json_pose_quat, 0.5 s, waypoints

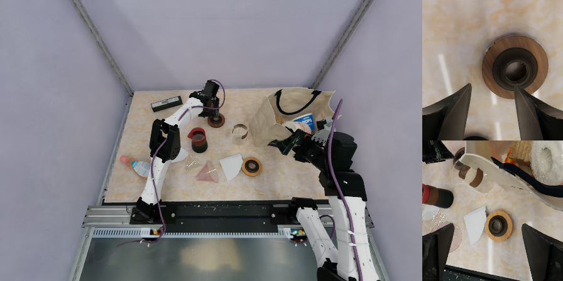R 221 -250 238, 84 27 -47, 0 -86 -51, 87. L 511 60 62, 54 -8 -84, -12 -99 2, 54. Camera -106 20 854, 50 3 -87, 1 -100 -3
{"right": {"position": [0.221, -0.250, 0.238], "rotation": [0.229, -0.847, 0.127, -0.462], "gripper": 0.087}, "left": {"position": [0.511, 0.060, 0.062], "rotation": [0.025, 0.958, -0.053, 0.282], "gripper": 0.054}}

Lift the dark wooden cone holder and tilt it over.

{"left": {"position": [0.514, 0.059, 0.065], "rotation": [0.020, 0.955, -0.056, 0.292]}}
